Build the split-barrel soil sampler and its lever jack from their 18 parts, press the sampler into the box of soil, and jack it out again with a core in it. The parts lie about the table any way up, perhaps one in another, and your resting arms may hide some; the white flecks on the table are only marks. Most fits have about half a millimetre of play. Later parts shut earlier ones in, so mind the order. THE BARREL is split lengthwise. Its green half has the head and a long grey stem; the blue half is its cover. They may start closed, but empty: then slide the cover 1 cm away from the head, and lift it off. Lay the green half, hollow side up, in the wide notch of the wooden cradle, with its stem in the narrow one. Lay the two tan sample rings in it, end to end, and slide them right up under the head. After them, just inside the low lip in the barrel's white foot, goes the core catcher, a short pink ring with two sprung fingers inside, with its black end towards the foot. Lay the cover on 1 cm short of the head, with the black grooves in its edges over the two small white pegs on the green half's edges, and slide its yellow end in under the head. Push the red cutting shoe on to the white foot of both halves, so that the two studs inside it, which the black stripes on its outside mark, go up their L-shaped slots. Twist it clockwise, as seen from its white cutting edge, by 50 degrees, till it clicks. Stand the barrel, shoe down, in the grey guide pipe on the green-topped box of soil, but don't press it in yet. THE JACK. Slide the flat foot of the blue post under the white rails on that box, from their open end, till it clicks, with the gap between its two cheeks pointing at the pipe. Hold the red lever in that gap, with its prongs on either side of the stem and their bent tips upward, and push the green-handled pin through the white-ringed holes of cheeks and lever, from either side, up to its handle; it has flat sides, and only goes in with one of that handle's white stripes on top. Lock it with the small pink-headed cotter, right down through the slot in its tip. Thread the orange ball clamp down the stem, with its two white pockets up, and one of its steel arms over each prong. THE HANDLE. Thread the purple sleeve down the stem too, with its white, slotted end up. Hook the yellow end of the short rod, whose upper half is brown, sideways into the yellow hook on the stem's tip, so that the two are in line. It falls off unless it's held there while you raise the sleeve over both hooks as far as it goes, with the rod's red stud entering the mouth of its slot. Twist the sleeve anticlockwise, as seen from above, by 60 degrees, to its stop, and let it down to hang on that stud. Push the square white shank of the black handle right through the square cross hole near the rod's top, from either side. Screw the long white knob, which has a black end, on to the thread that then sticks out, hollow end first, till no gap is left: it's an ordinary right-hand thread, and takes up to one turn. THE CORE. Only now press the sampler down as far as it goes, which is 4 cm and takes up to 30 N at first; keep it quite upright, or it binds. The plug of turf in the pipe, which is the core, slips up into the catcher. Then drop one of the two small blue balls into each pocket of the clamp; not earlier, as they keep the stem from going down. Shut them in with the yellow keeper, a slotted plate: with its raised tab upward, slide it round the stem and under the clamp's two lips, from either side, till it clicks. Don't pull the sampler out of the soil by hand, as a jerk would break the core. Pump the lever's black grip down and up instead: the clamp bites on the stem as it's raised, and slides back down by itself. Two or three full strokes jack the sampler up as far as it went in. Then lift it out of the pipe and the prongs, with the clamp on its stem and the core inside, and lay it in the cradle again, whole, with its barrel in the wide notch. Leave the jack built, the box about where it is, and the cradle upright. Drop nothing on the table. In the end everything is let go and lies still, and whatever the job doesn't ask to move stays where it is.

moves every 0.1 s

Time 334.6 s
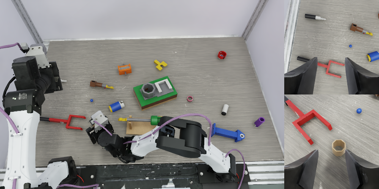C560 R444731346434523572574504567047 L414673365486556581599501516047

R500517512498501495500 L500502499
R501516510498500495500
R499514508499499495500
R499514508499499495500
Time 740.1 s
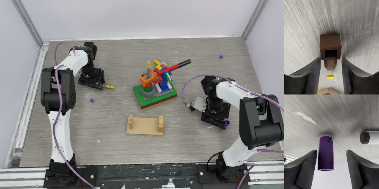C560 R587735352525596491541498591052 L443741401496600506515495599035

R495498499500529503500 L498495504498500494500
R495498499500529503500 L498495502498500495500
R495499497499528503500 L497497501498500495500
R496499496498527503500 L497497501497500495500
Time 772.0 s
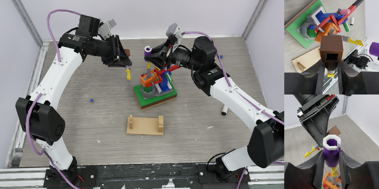C560 R500658384407500537537498593024 L484674387569561537571432480020

R503509502500494500490
R503510504500496500490
R503510504500497500490
R502508502
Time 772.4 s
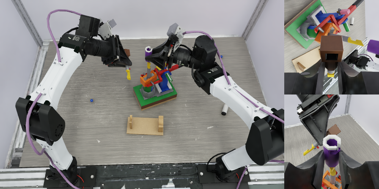C560 R501659385406500533533498594024 L484674387569561537571432480020

R502506501
R502507501
R502508502
R502509502
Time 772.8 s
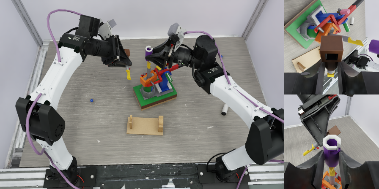C560 R501659385405498532532497595024 L484674387569561537571432480020

R502509501
R501508500
R500505500
hold
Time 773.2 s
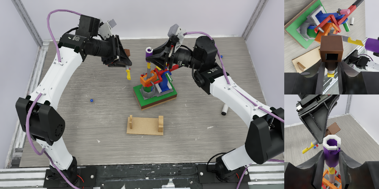C560 R501661385405500532532498595024 L484674387569561537571432480020

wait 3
R499501498499499499490
R497502497
R497503496
R496504496
R497506497
R497507497498499499490
R499507499
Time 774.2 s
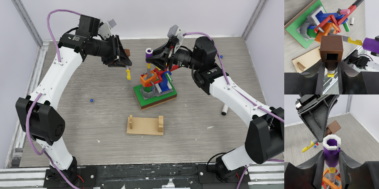C560 R501662385405500532532499595024 L484674387569561537571432480020

R499506500
R498507499498499499490
R499507499
R499504499
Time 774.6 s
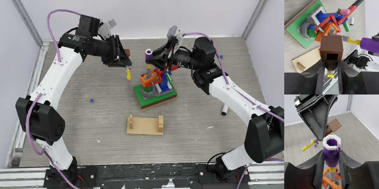C560 R501663385405501532532500595024 L484674387569561537571432480020

R499503499
R499502499
R499502499
R499502499
R499502499
R499502499
R499502499
R499502499
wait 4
R499503499501500500505
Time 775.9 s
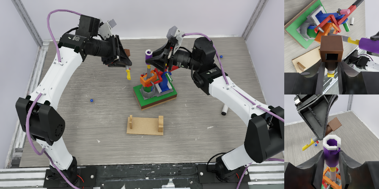C560 R501664385405501532532500595024 L484674387569561537571432480020

R498505497502499500500
R499507499
R501506502
R501504504503500501500
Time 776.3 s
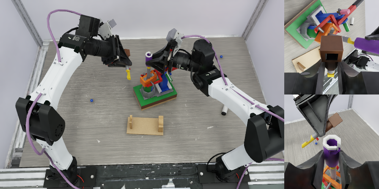C560 R501667385405502531531501595024 L484674387569561537571432480020

R500505504
R500507504501500501500
R500506505
R501506505
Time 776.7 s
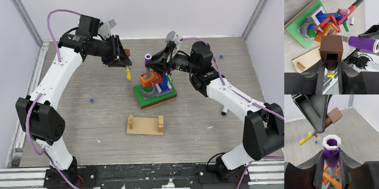C560 R501670386405503531531501595024 L484674387569561537571432480020

R501506504
R502508503
R502511502
R502513502
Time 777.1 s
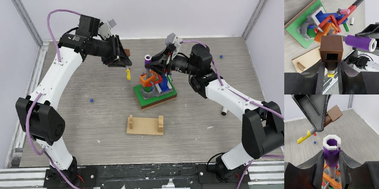C560 R500672386405500531531499595024 L484674387569561537571432480020

R502518502
R502524503
R502530503497501499500
R502536503495501498500
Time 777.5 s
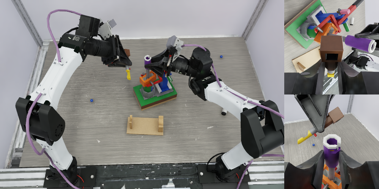C560 R500672385405495530530495595024 L484674387569561537571432480020

R503540503493501497500
R503543504492501495500
R503545504491501494500
R504548504490501493500
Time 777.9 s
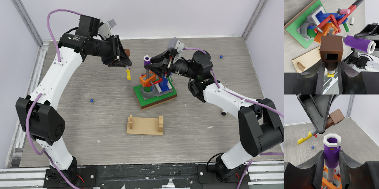C560 R500672385405491529529493595024 L484674387569561537571432480020

R504551504489502493500
R504549504488502493500
R504534502492502495500
R503520502496501497500
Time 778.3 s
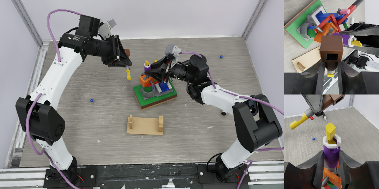C560 R500683386405498530530498595024 L484674387569561537571432480020

R503516501497501497500
R503515502496501498500
R503512502496501498500
R503511501496501498500
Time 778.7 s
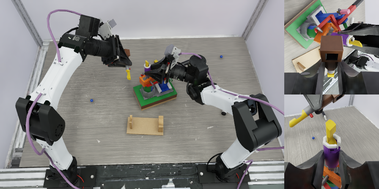C560 R500684386405498530530498595024 L484674387569561537571432480020

R503511501497501498500
R503511501497501498500
R503511501497501498500
R503510501497501498500
R503510501497501498500
R502509501497501498500
R502509501497501498500
R502508501497501499500
R502507501497501499500
R501506501497501499500
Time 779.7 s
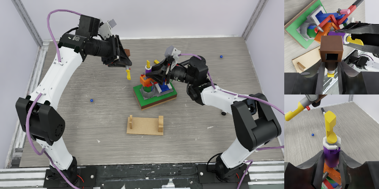C560 R501688386405502531531500595024 L484674387569561537571432480020

R499498500
R498493499
R498493499
R498493499
R498493499
R498493499
R498494499
R498494499
R499494500
R499494500 L501498503505500501490
R500494500 L503496506509500502490
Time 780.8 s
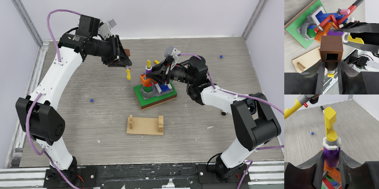C560 R501688387405502531532501595024 L484674387569561538571433480020

R500494500 L506492510515501503490
R500494500 L509488511520503504490
R499494500 L512484511524504505490
R499494500 L512480511527504505490
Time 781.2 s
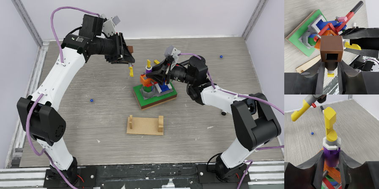C560 R501688387405503532532501595024 L487673390568558544572438470020

R499494500 L512474511529504505490
R499495499 L511469511531504504490
R499495499 L510463511532503503490
R500495499 L510461510533502503490
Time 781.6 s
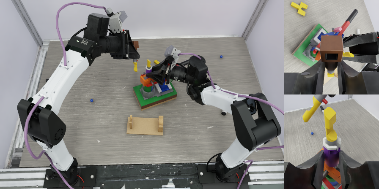C560 R502688387405503532532502595024 L492668393568551553573449454020

R500495499 L511459509533502502490
R500495500 L511459508533502502490
R500495500 L512458507533501501490
R500495500 L511458506533501501490
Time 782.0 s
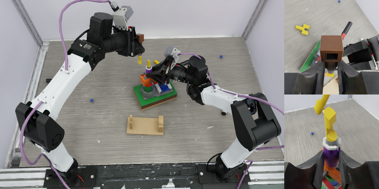C560 R502688387405503532532502595024 L497660395569539561572464441020

R500495500 L512457503533501500490
R500495500 L513456501533501499490
R500496500 L515462498533502498490
R500496500 L517467496533503497490
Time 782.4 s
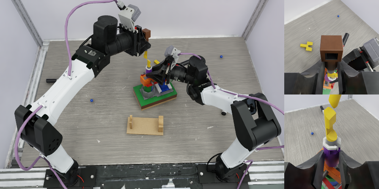C560 R502688387405503532532502595024 L503654395571525566570480431020

R500496500 L517482493531504497490
R500496500 L514491492528504496490
R500496500 L510495492525503496490
R499496500 L505487495521501496490
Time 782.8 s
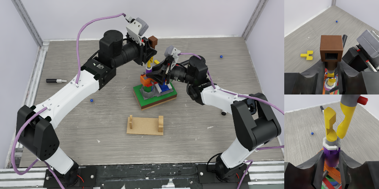C560 R502688387405503532532502595024 L508660393575515564565492425020

R499496500 L501481497518500495490
R500496500 L497479497515499495490
R500496500 L495484496512498496490
R500496500 L495489495509498497490
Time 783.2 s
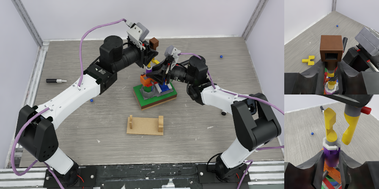C560 R502688387405503532532502595024 L509661392576509564565497424020

R499497500 L496491495508498497490
L496489496508499497490
R500505502 L496490496507499498490
R499507502 L496490496507499498490
